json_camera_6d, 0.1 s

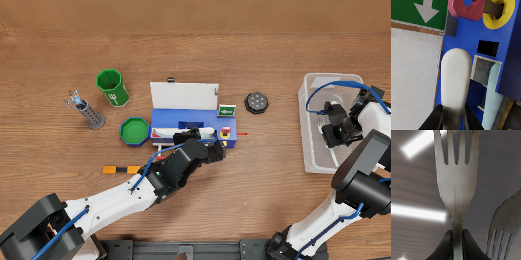R 430 37 884, 2 36 93, 98 -20 6, 8. L 0 9 792, 25 -56 79, 13 83 54, 18. Camera 861, -1 -35 -94
{"right": {"position": [0.430, 0.037, 0.884], "rotation": [-0.206, -0.911, 0.356, 0.978, -0.198, 0.061], "gripper": 0.008}, "left": {"position": [0.000, 0.009, 0.792], "rotation": [0.960, 0.032, -0.279, 0.130, 0.831, 0.542], "gripper": 0.018}}

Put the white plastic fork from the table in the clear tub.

{"right": {"position": [0.430, 0.037, 0.882], "rotation": [-0.212, -0.912, 0.351, 0.977, -0.205, 0.059], "gripper": 0.002}, "left": {"position": [0.000, 0.009, 0.792], "rotation": [0.960, 0.032, -0.279, 0.130, 0.831, 0.542], "gripper": 0.011}}
